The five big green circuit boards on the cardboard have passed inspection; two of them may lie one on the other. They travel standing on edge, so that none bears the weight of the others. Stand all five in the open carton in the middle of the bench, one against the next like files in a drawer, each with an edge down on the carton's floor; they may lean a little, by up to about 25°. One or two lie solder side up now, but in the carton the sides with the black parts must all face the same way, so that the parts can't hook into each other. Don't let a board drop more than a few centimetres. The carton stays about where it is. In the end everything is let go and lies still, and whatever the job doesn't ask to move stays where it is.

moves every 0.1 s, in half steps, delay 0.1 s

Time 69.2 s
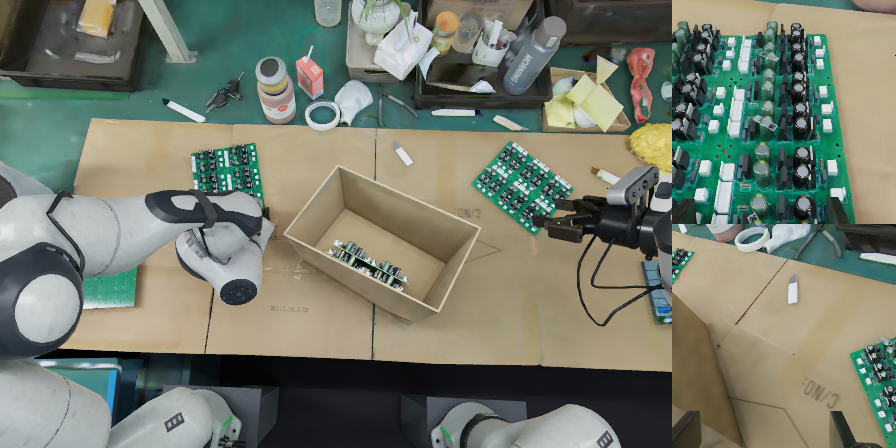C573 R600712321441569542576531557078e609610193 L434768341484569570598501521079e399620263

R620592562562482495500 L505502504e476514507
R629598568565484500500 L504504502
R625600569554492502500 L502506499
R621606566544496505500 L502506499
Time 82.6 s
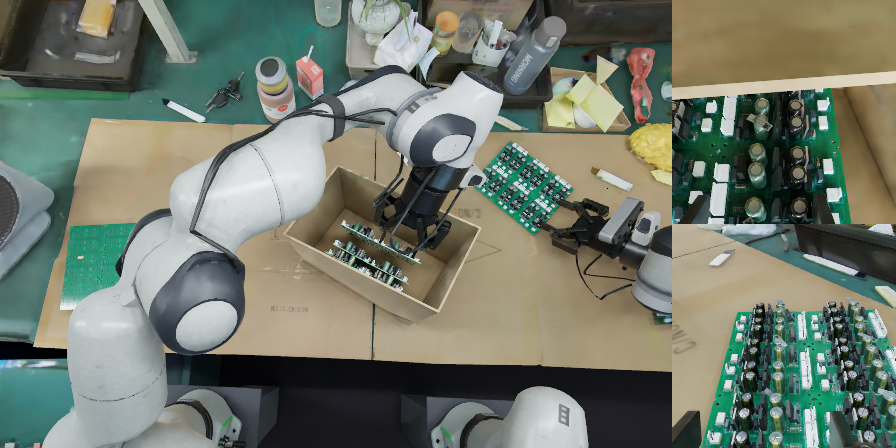C573 R626758336437550560569500573078e648653206 L525714300474581447589498454064e447636274

L483532492502506503490
L484528494502506503490
L485526496504506502490
L485526496504506502490
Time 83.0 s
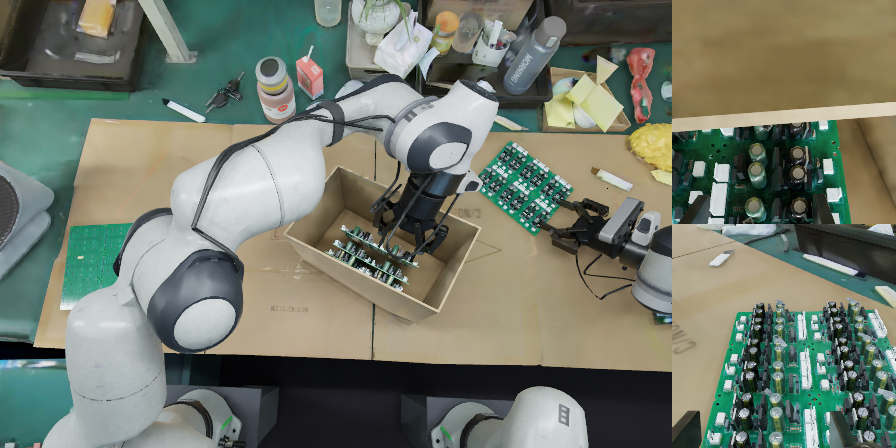C573 R626758336437550560569500573078e648653206 L525718299474581447589498454064e446636275

L485526496504506502490
L483522497504506502490
L483522497504506502490
L484520498504506502490
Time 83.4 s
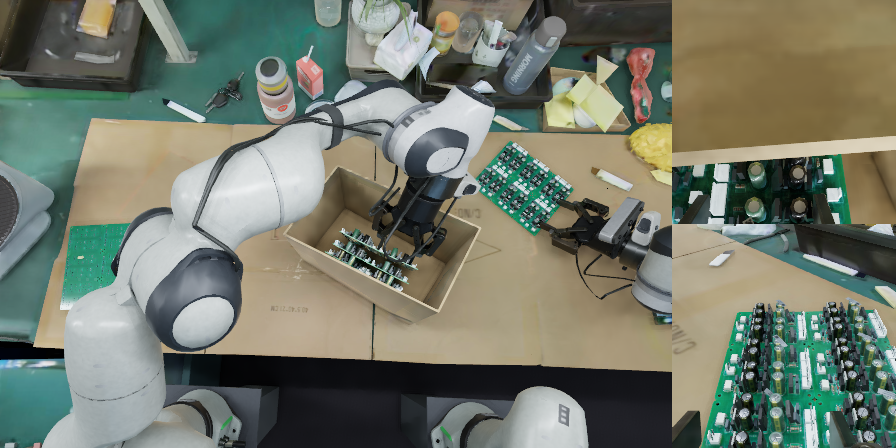C573 R626758336437550560569500573078e648653206 L525721299475581447589497454064e446636275

L484516498504506502490
L484512498505506504490
L486508500505508504490
L487506499505508504490
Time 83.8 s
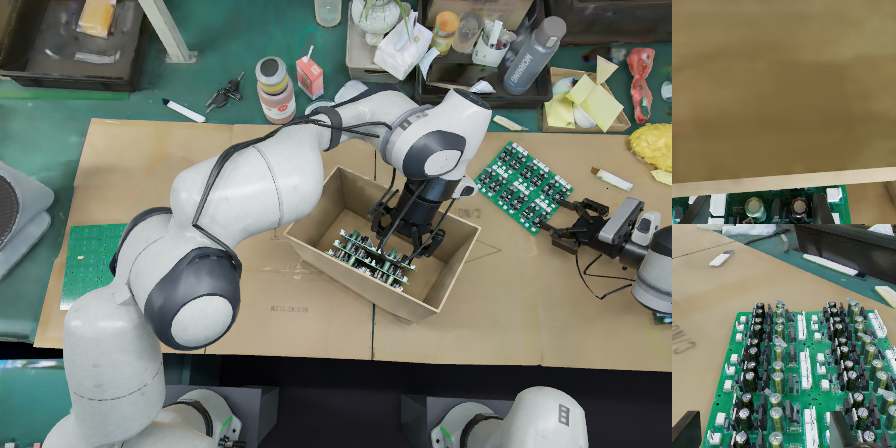C573 R626758336437550560569500573078e648653206 L524723298475581446589497455064e445636275

L487506499504506502490
L487506499504506502490
L487506499504506502490
L487506499502506503490
L487504499502506503490
L489504498502506503490
L490502499504506502490
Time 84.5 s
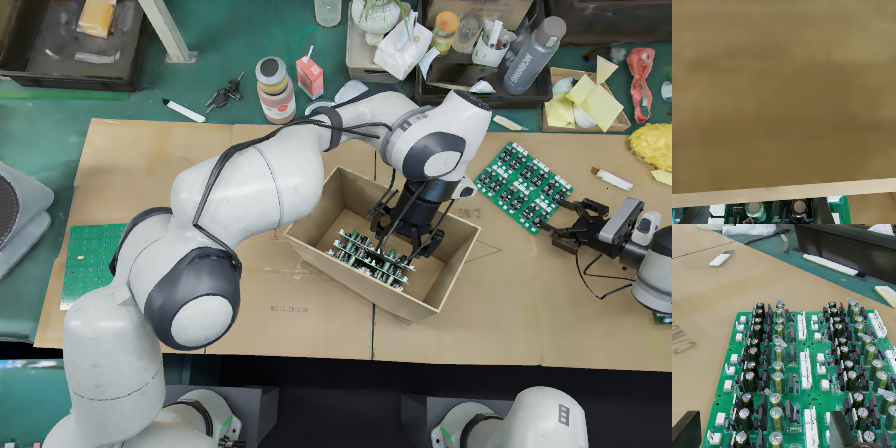C573 R626758336437550560569500573078e648653206 L524723298474581447589498454064e445636275

L490502499504506502490
L490502499504506502490
L492502498504506502490
L492502498504506502490
L493500497
L496498498
L497498499
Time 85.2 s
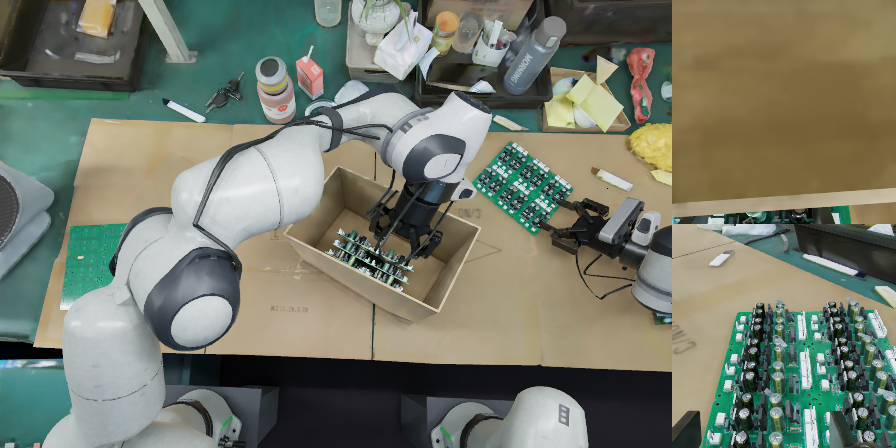C573 R626758336437550560569500573078e648653206 L523724298473581448588499453064e445636275

hold
hold
hold
hold
hold
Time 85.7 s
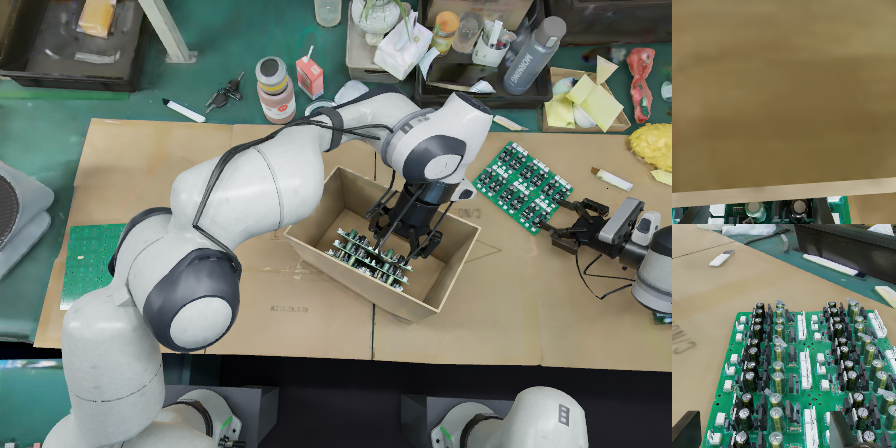C573 R626758336437550560569500573078e648653206 L523723298473581449588499452064e445635275

hold
hold
hold
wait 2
R500504500 L500504500498500501514
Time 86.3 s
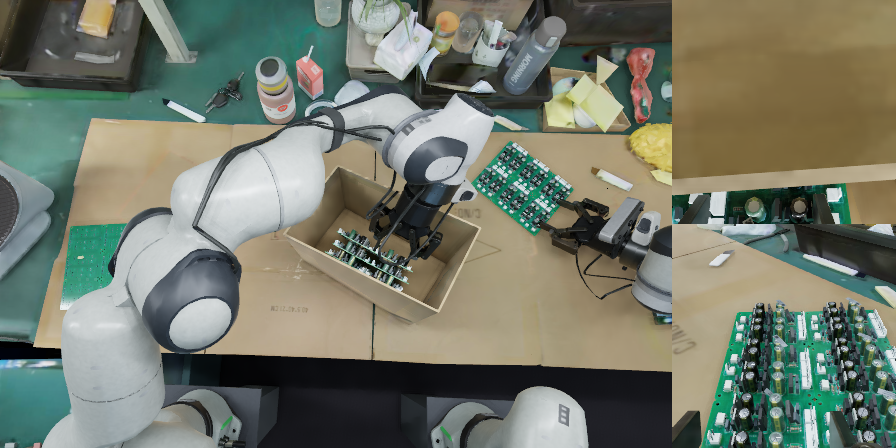C573 R626758336437550560569500573078e648653206 L523723298472581449588500452064e445635275

R500506500 L500508500498500501514
R498516504 L500508500498500501514
R497526507 L500508500497500499509
R497536509 L500508500
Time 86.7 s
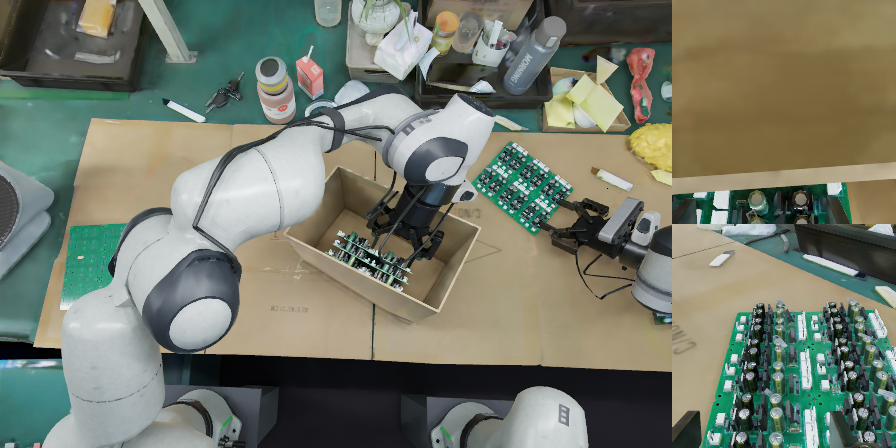C573 R626758336437550560569500573078e648653206 L523723298472582449588500452079e445635275

R497544509 L500508500
R497548509 L500498500
R496548508 L500490500
R499540506 L500472500
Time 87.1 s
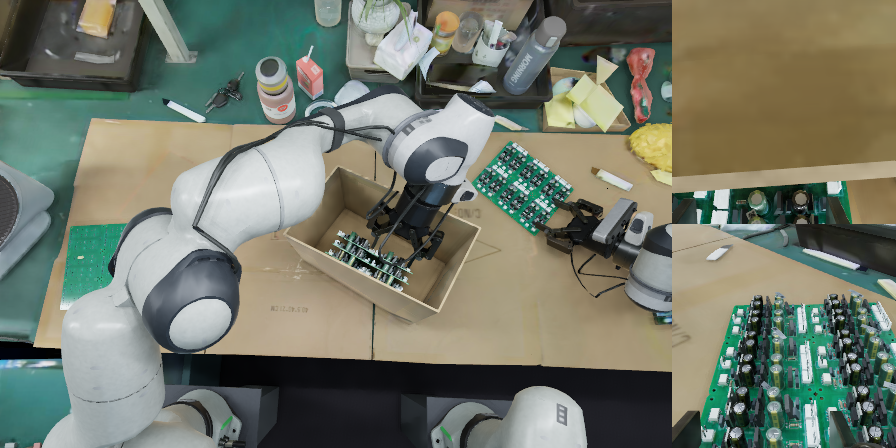C573 R625762338437549560569501573078e649657208 L523723298472582449587500451078e445635274

R499534503 L500456500
R503524501 L502422506
R504516499 L507394510
R503512498 L467382505497492502500
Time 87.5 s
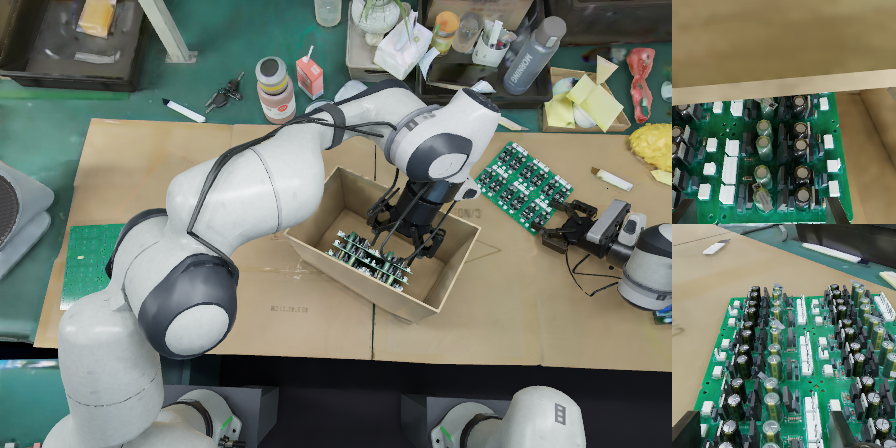C573 R624765338436548560569501572078e650660209 L522717299471582451587501450078e445632273

R505512497 L429384494497488502500
R503512498 L373416474501472512460e419394422
R502512496 L327448459503460519460e405374385
R502512496 L290482444509442535460
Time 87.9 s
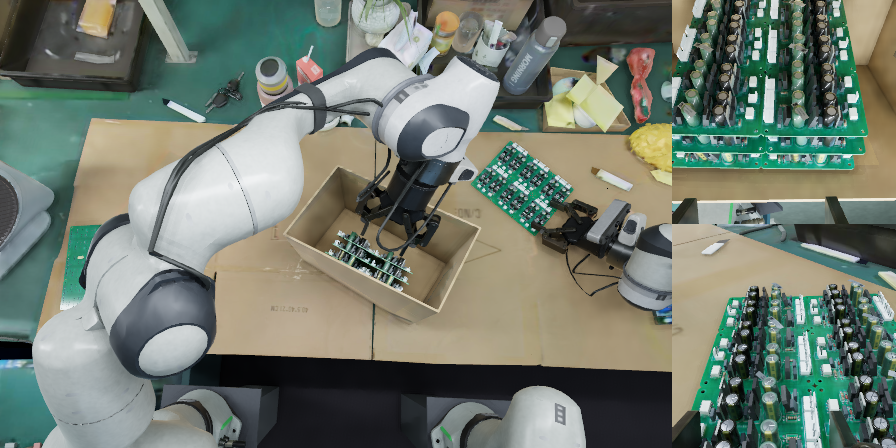C573 R625766339436548560569501572078e650660209 L513701299472582450589504455069e440624267

R502512496 L278504436514428543472
R502512496 L276514433516424547487
R502512496 L280514432516426547495
R502510496 L287510435514434546500
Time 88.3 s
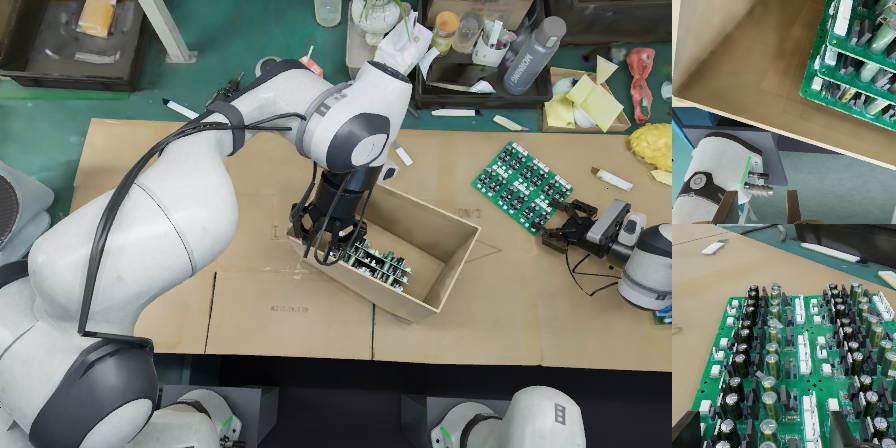C573 R625766339437548560569501572078e650660209 L481699293470578445595525484033e429609248

R502508496 L295508437512440543500
R502506496 L304508440514442532500
R502504496 L309508444517444522500
R502504496 L312512447528436503500
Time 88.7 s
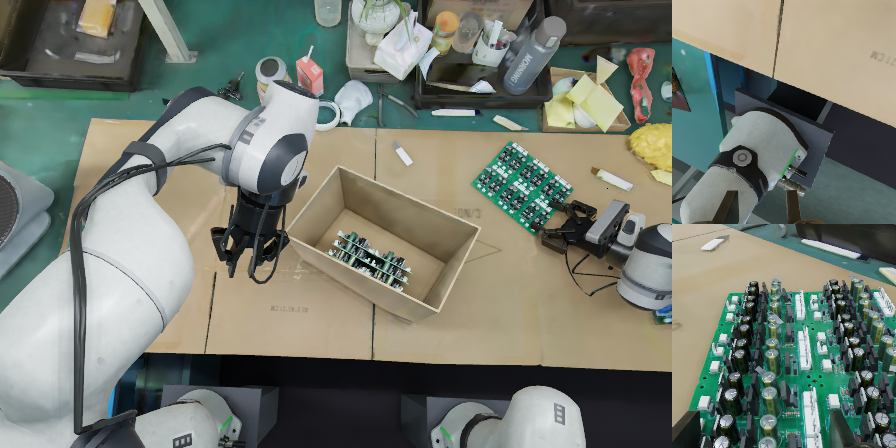C573 R625767338437549560569501572078e650660209 L447700285469573439587547512032e429602228

L313512449538428485500
L320522449541422461500e521504354
L325532450543418445500e506506393
L341550452546422431500
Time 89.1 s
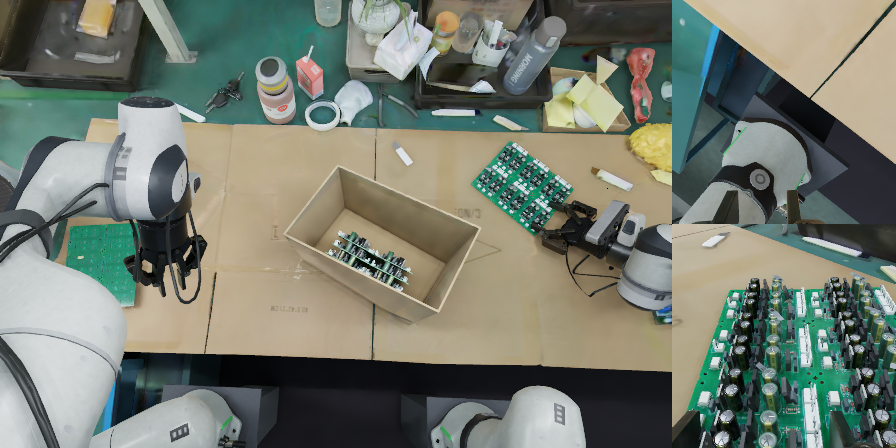C573 R625767338437549560569500573078e650660209 L416703277494582443578540548032e431601210

L354568460547426426500
L372580470556428432500
L383584479561428440500
L399582488570428454500
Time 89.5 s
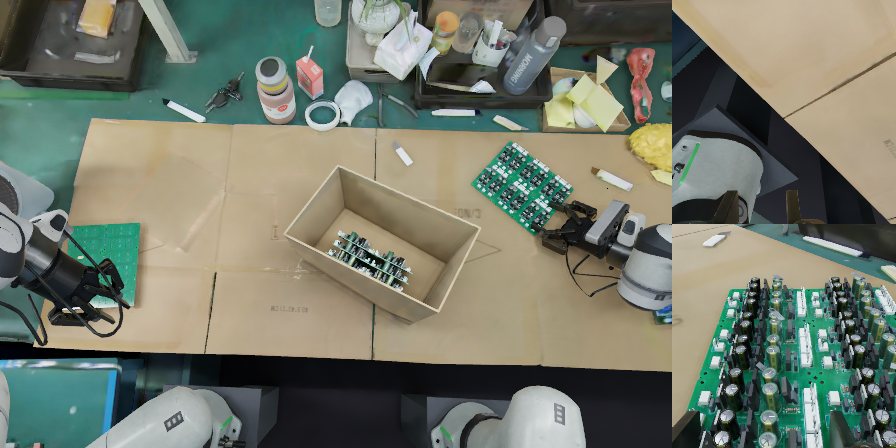C573 R625767338437549560569500573078e650660209 L391712268540587472560498580032e429601202

L406578492573428466500
L411574492577428478500
L412570491579426486500
L409568486580426497500
